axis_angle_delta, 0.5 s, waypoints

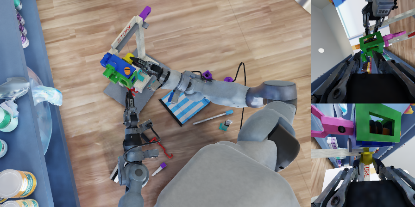R 520 -241 358, 84 39 38, -39 -4 92, 34. L 421 -131 375, 76 -64 12, 29 16 -94, 33. Camera 116 44 1433, 19 -20 -96, -72 -69 0

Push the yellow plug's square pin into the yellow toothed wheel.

right position: -0.3 1.1 0.0; rotation: 0.45 0.10 0.89 0.6; gripper: 0.0
left position: 0.1 0.0 -0.1; gripper: 3.2
